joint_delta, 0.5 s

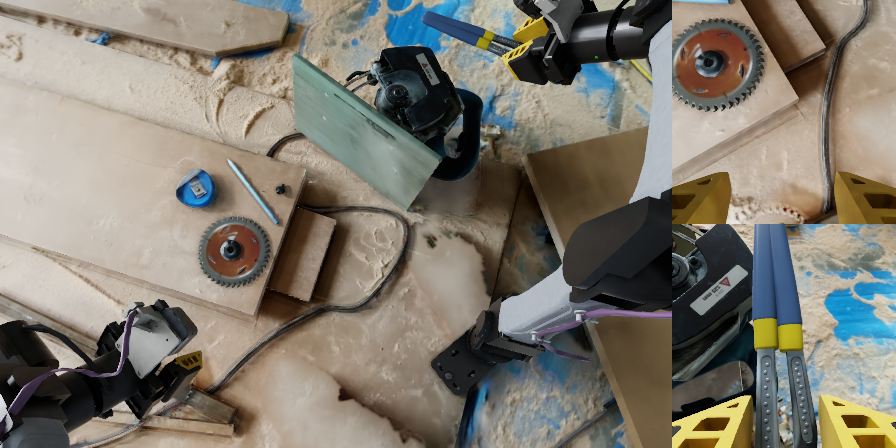R joints -53 101 104 -73 -42 -73, 315 -447 257, 69 19 -70, 40 -90 15, 29. L joints 9 92 77 -78 37 95, 283 156 178, 5 -60 -80, -99 -10 1, 48. Camera 149 -9 770, 22 -16 -96, -61 -79 -1

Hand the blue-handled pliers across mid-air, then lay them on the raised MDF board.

R578392453476509490489 L500500500500500500501
